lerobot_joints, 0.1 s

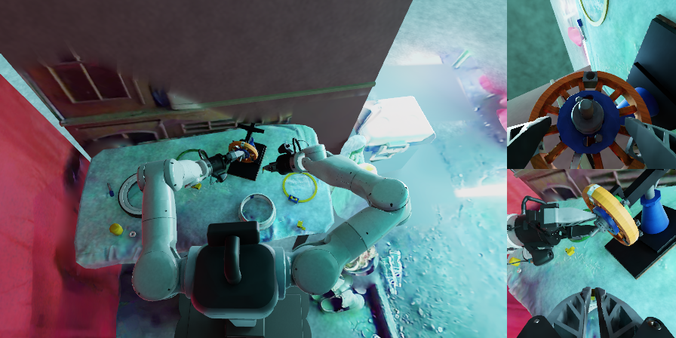R joints 25 -32 -47 -100 118 25 16, 459 -122 229, 29 70 -66, 50 -70 -51, 7. L joints -10 -86 84 -72 -16 -1 54, 571 -8 172, 51 -80 -33, 19 47 -86, 77. Camera -169 -33 1320, 50 -3 -86, -5 -100 0
{"right_j1.pos": 25.0, "right_j2.pos": -31.7, "right_j3.pos": -47.5, "right_j4.pos": -100.0, "right_j5.pos": 118.3, "right_j6.pos": 24.8, "right_j7.pos": 16.1, "right_grip.pos": 8, "left_j1.pos": -10.4, "left_j2.pos": -85.6, "left_j3.pos": 84.0, "left_j4.pos": -72.3, "left_j5.pos": -15.7, "left_j6.pos": -0.9, "left_j7.pos": 54.2, "left_grip.pos": 93}

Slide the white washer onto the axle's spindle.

{"right_j1.pos": 25.0, "right_j2.pos": -31.7, "right_j3.pos": -47.5, "right_j4.pos": -100.0, "right_j5.pos": 118.3, "right_j6.pos": 24.8, "right_j7.pos": 16.1, "right_grip.pos": 0, "left_j1.pos": -11.9, "left_j2.pos": -84.6, "left_j3.pos": 84.7, "left_j4.pos": -74.8, "left_j5.pos": -15.1, "left_j6.pos": 0.0, "left_j7.pos": 55.4, "left_grip.pos": 94}
